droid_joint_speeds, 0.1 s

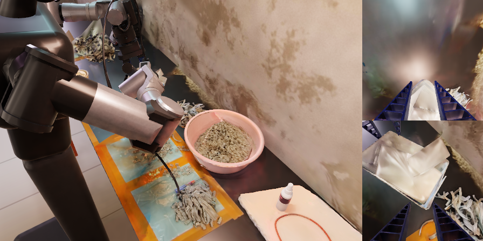R joints -58 -30 71 -101 -24 45 -57, 398 123 119, 44 63 -64, 86 -51 9, 39. L joints -37 64 -29 -93 70 77 -13, 421 310 122, 18 -9 -98, 95 -23 20, 41. Camera -16 -743 839, 40 61 -68, 84 -54 0

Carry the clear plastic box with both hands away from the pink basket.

[-0.29, 0.33, 0.02, 0.70, -0.31, -0.26, -0.20, 0.65, -0.35, -0.18, -0.05, 0.84, 0.07, 0.01, 0.56, 0.61]
